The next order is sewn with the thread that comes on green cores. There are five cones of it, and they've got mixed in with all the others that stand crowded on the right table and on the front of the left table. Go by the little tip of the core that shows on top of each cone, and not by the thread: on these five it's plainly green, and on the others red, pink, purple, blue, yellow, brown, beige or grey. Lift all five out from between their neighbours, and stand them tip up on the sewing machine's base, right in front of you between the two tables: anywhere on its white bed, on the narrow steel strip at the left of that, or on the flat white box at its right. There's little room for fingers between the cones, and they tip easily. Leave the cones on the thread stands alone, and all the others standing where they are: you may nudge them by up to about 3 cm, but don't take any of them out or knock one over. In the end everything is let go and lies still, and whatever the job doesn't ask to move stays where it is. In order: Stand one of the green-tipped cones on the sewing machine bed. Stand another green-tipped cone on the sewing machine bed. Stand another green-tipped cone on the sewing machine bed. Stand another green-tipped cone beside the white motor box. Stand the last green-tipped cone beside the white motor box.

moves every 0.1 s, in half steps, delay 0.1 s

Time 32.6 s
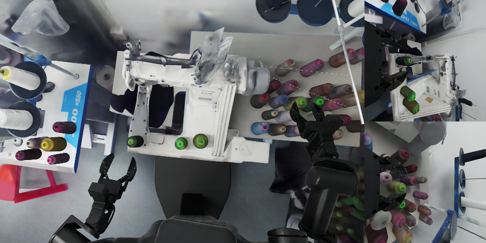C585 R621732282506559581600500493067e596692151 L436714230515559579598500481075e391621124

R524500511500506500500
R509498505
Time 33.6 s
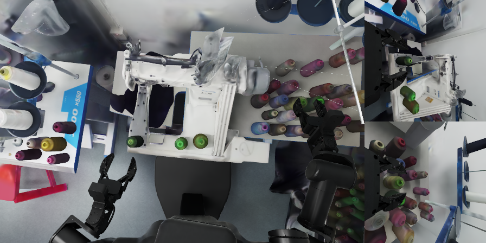C585 R627739286510558581599499489067e596694155 L436714230515559579598500481075e391621124

R494548501
R496524501500500500464
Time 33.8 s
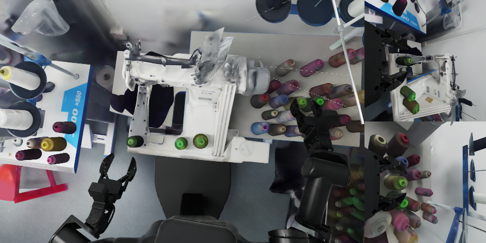C585 R627745286509559580599500489067e595694156 L436714230515559579598500481075e391621124

R496510501500500500464
R496502503500498500472
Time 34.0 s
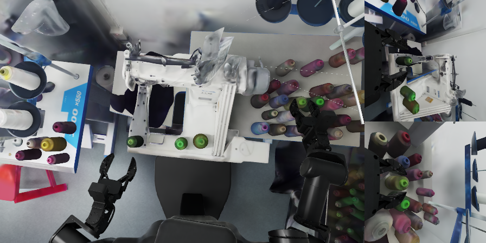C585 R626747286509559580599500489056e595695156 L436714230515559579598500481075e391621124

R498500500500500500478
R498502500500500500478
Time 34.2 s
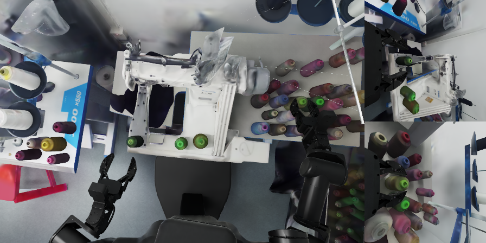C585 R626747286509559580599500489054e595695156 L436714230515559579598500481075e391621124

R498502500500500500478
R498480500
R498458500
R500416502
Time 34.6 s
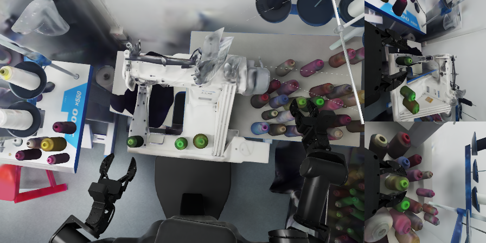C585 R626746286509560580599500489054e595695156 L436714230515559579598500481075e391621124

R505388503
R503370504
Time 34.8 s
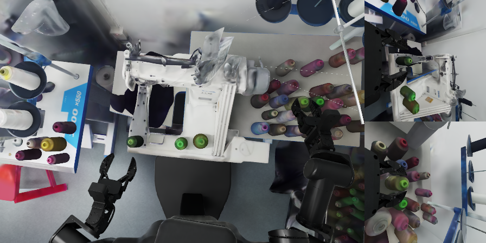C585 R625738285508560579599501489054e596694156 L436714230515559579598500481075e391621124

R500368502
R498380500
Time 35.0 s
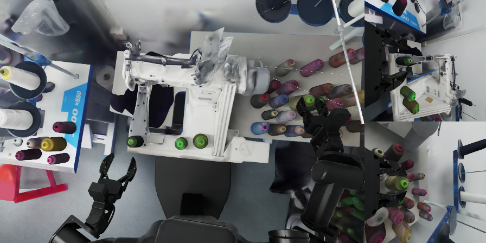C585 R624724285508560579599501489054e598693158 L436714230515559579598500481075e391621124

R496394499
R498438500e499504522
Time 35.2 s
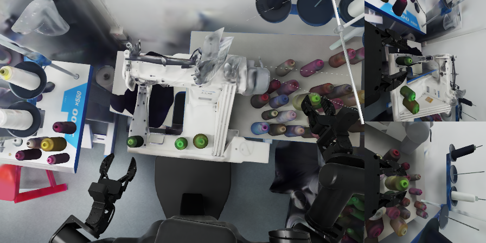C585 R624717284508560579599501489054e599693160 L436714230515559579598500481075e391621124

R503470504
R500494502
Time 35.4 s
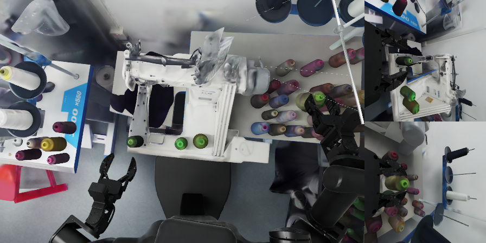C585 R624711284509559580599500489054e600693162 L436714230515559579598500481075e391621124

R498496502
R498496502
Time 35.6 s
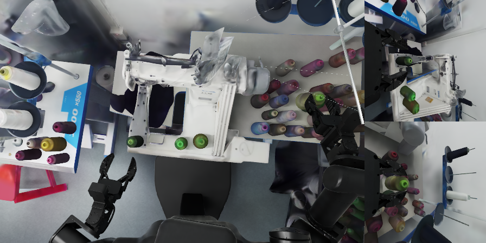C585 R624711285509559580599500489054e599693162 L436714230515559579598500481075e391621124

R498496502
R498496500
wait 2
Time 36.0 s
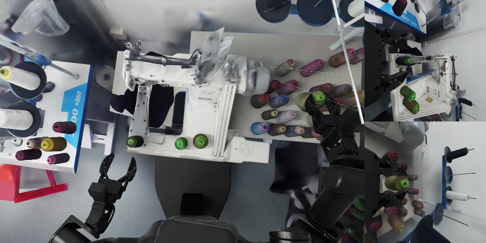C585 R624711285509559580599500489054e599693162 L436714230515559579598500481075e391621124

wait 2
R484500490500496500490
R469500478500492500490
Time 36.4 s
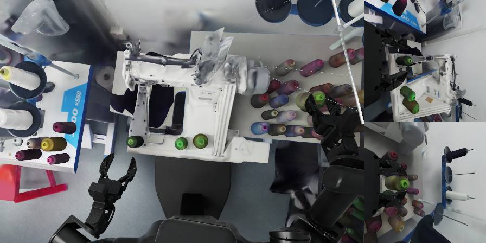C585 R623711284509559580599500490054e599693161 L436714230515559579598500481075e391621124

R442500460500482500490
R426502448500476500490
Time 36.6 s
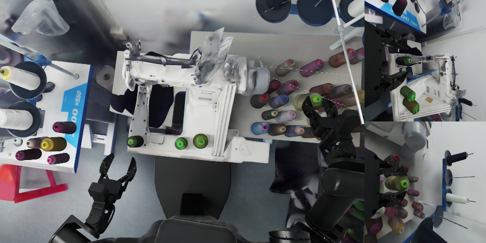C585 R619710282505559581600500493054e599693158 L436714230515559579598500481075e391621124

R408504434498468500490
R399504425498460498490
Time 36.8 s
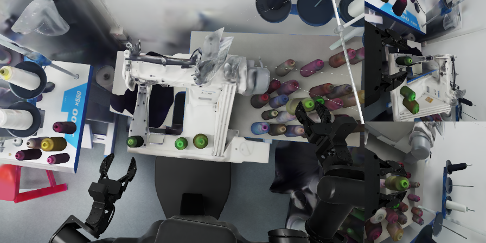C585 R611710277497558581600500503054e599691150 L436714230515559579598500481075e391621124

R396500422500456498490
R398500420498456498490
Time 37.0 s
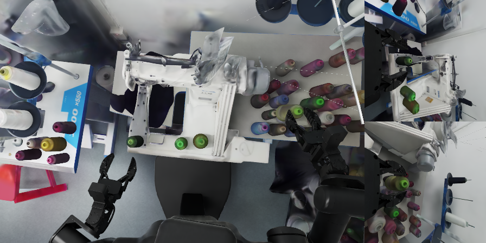C585 R597709268481557580597500522054e599685139 L436714230515559579598500481075e391621124

R398502420498456498490
R398502421498454498490
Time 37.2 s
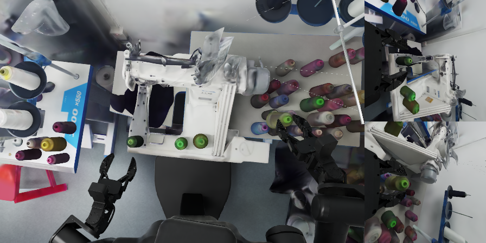C585 R589709262472558577594500534054e600680133 L436714230515559579598500481075e391621124

R398510420498456498490
R398516420498458498490
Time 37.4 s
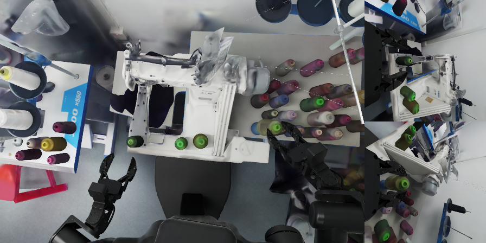C585 R579709255461558572587499549054e600674126 L436714230515559579598500481075e391621124

R406536422496464501490
R421550428496472501490
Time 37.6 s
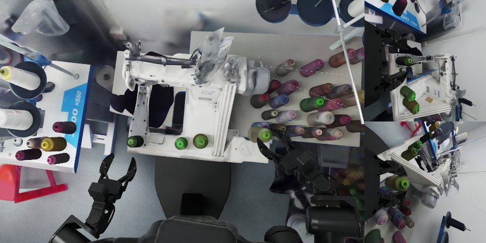C585 R569710247451558565580498561054e600668121 L436714230515559579598500481075e391621124

R441560438496484503490
R452564448496492503490
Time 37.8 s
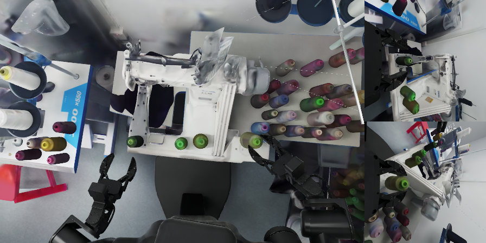C585 R562715241446558561574498567054e600664118 L436714230515559579598500481075e391621124

R468558462
R476550471
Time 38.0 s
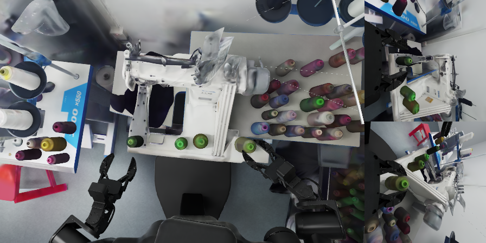C585 R558721237444558559572499569054e598662116 L436714230515559579598500481075e391621124

R488536484
R492526489
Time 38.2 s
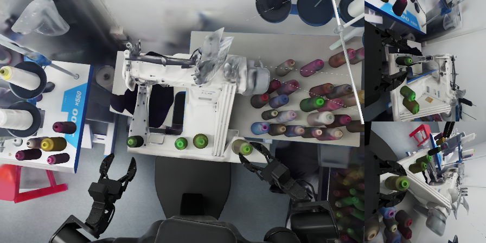C585 R556726234444559558572500569054e598661115 L436714230515559579598500481075e391621124

R497512494500500500523
R497506496500500500523
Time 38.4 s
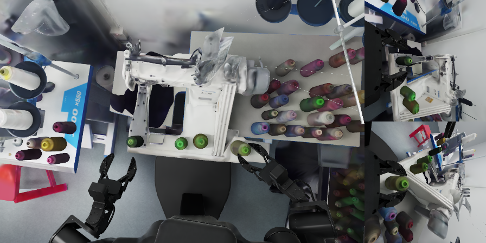C585 R555727234444559558572500569055e597661115 L436714230515559579598500481075e391621124

R500504500500500500520
R502504500498500500509
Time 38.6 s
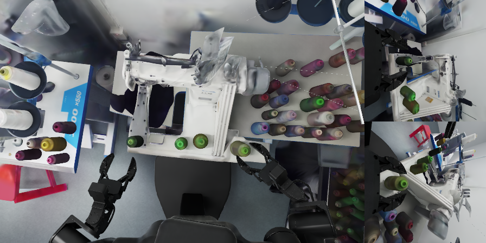C585 R555727234444558559572500570070e597661115 L436714230515559579598500481075e391621124

R502504500
hold
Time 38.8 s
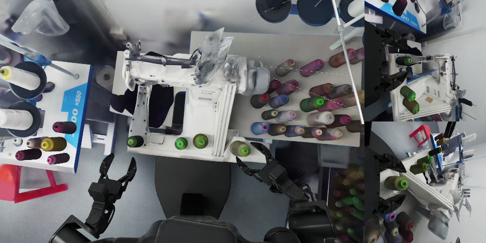C585 R555727234444559558572500569075e597661115 L436714230515559579598500481075e391621124

hold
hold
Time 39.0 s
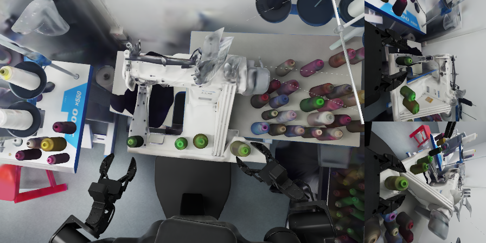C585 R555727234444559558572500569076e597661115 L436714230515559579598500481075e391621124

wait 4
R517496490
R533492479
R565492491
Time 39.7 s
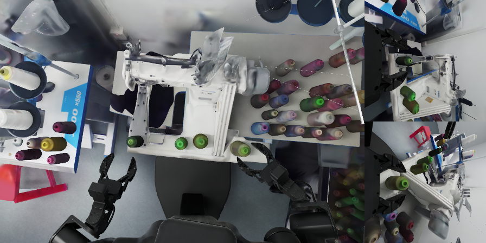C585 R557726233443558558572500570076e597660114 L436714230515559579598500481075e391621124

R590494506
R613498539502514498490
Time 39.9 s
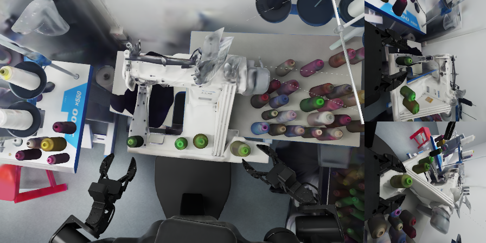C585 R563726231443558558572501570076e597659114 L436714230515559579598500481075e391621124

R620502560502524498490
R619504572502532498492
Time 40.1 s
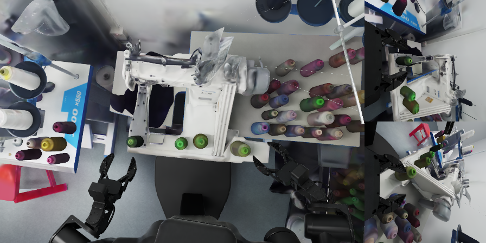C585 R574726236446559561576501566072e599661116 L436714230515559579598500481075e391621124

R618506578502536498500
R612506579502538498500
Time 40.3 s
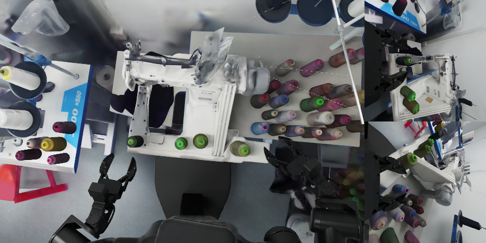C585 R589727245457559568585501553066e600666120 L436714230515559579598500481075e391621124

R612506581502540498500e499562549
R610504581502542500500e496564555
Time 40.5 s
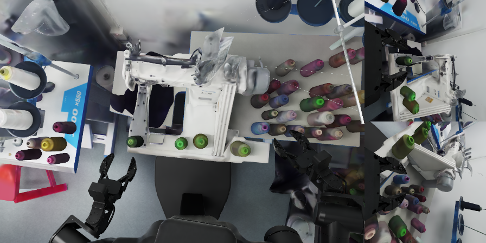C585 R598728250464560572590500544066e600670123 L436714230515559579598500481075e391621124

R611502583504544499500
R608504582502542500500
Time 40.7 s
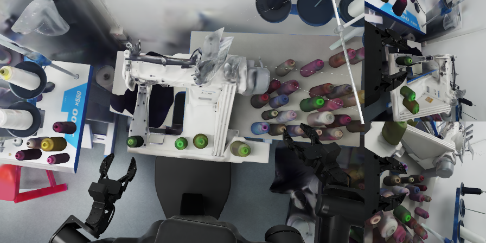C585 R609729258476559577596500529066e600676129 L436714230515559579598500481075e391621124

R607506582502540502500
R598504579502536500500
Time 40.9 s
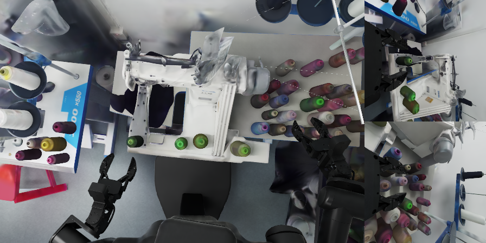C585 R621730266488559580599500514066e601681136 L436714230515559579598500481075e391621124

R591504572502530500500
R573502560502522502500
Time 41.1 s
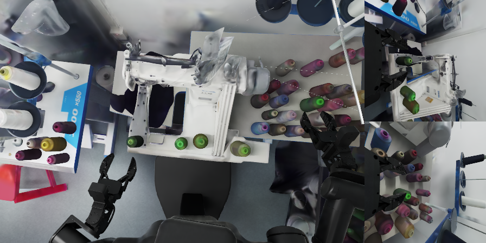C585 R631731273499559581600500502066e602685144 L436714230515559579598500481075e391621124

R566502551502518502500
R548502540500512500500
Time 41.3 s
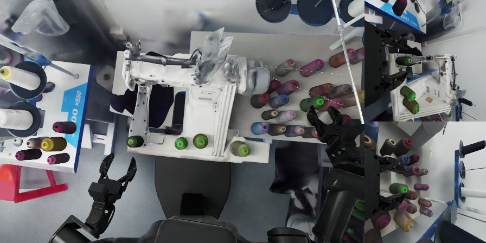C585 R638732278504559581600500495066e603687150 L436714230515559579598500481075e391621124

R538502529500510500500
R520500515e497508521
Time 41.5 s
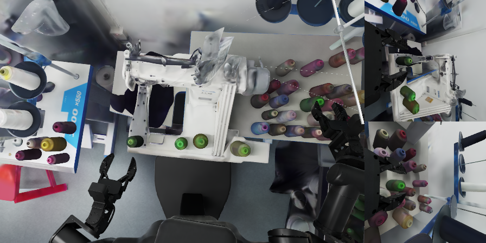C585 R643732282507559581600500491066e604688155 L436714230515559579598500481075e391621124

R507502505
hold
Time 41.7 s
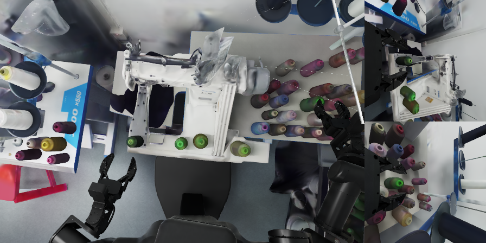C585 R645732283509559580599500489066e604689157 L436714230515559579598500481075e391621124

hold
hold
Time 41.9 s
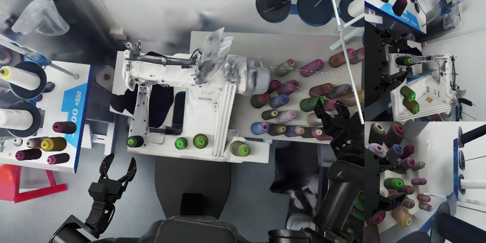C585 R645732283509559580599500489066e604689157 L436714230515559579598500481075e391621124

R501520506
R502538514
R498560514
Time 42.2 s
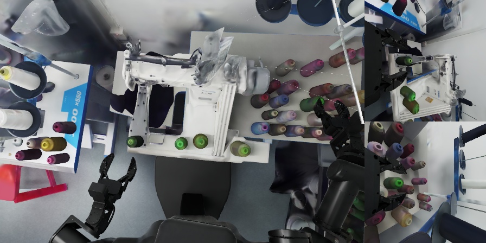C585 R645734284509559580599500489066e604689158 L436714230515559579598500481075e391621124

R498568512
R497560505
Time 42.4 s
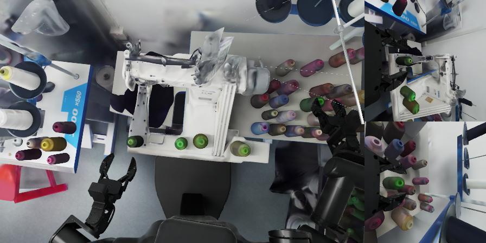C585 R646741286509558581599500489066e603690159 L436714230515559579598500481075e391621124

R496546501
R498522500500500500464
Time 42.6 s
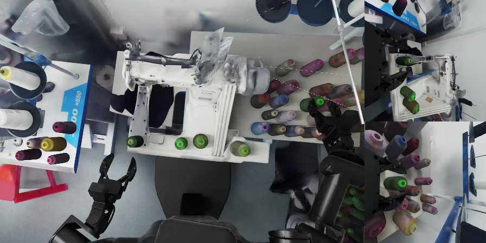C585 R645745286509559580599500489066e602691160 L436714230515559579598500481075e391621124

R498510500500500500464
R500500502500498500472
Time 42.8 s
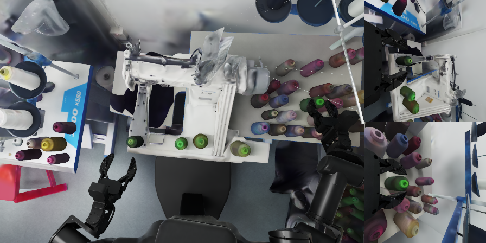C585 R645747286509559580599500489057e602691161 L436714230515559579598500481075e391621124

R500500502500498500476
R498500500500500500476
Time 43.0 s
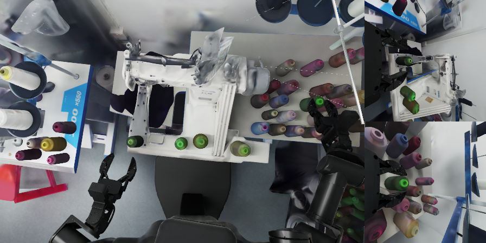C585 R645747286509559580599500489055e602691161 L436714230515559579598500481075e391621124

R498500500500500500476
R498478500
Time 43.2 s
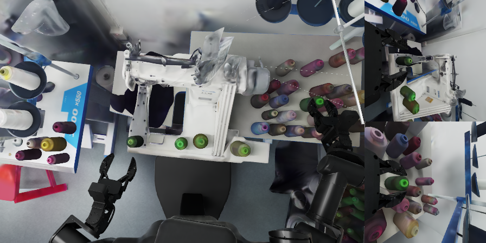C585 R645747286509559580599500489055e602691161 L436714230515559579598500481075e391621124

R498456500
R498416502
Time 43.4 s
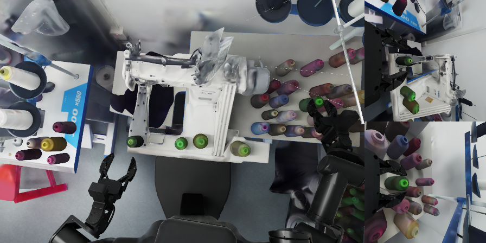C585 R644746286508560580599501489055e602691160 L436714230515559579598500481075e391621124

R497388505
R489372506
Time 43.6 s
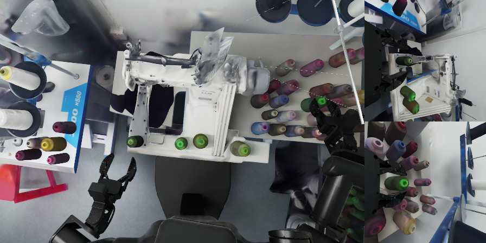C585 R644738285508560579599501489055e604690160 L436714230515559579598500481075e391621124

R482370504
R478384505e504500518
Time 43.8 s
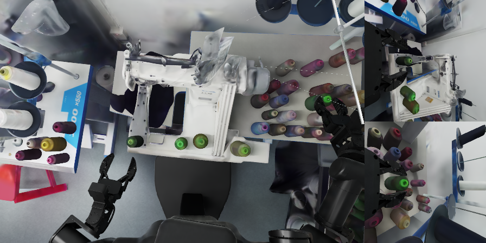C585 R642727285508560579599501489055e605689160 L436714230515559579598500481075e391621124

R481396507e502502526
R487438508
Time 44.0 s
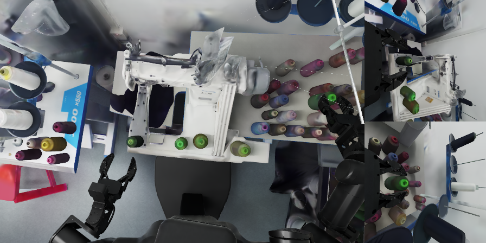C585 R640716285508560579599501489055e606688161 L436714230515559579598500481075e391621124

R497472505
R502494500
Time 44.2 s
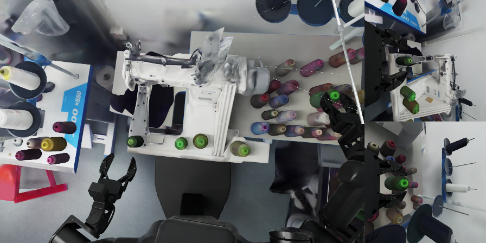C585 R639711286508559580599500489055e606689163 L436714230515559579598500481075e391621124

R502496502
R500496502
